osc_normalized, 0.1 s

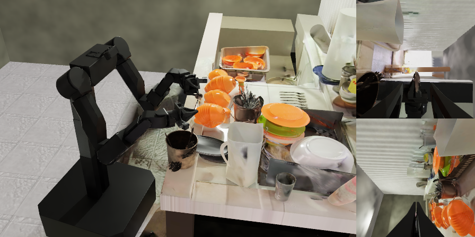R 567 -100 301, 74 68 0, 2 -1 -100, 1. L 525 68 307, 73 -69 0, 1 0 100, 40. Camera 965 -1397 1189, -29 77 -56, 94 35 0

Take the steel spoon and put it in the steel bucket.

[0.003, -0.001, 0.003, 0.005, -0.003, -0.006, 1.00, 0.000, 0.002, 0.001, 0.000, 0.000, 0.000, 0.21]
